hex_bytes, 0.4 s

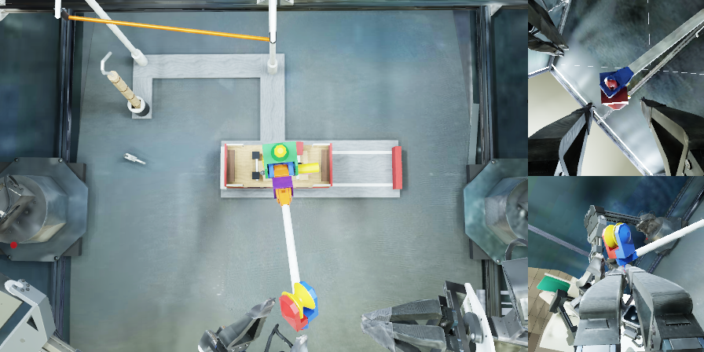R 106 462 -119, -97 7 23, 19 82 55, 0. L 11 467 -121, 46 -34 82, -63 52 57, 44. Camera 857, -2 100 8, 100 2 0

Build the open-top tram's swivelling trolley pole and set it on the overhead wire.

800800800800800800FFF8097FF7368097FE80337C
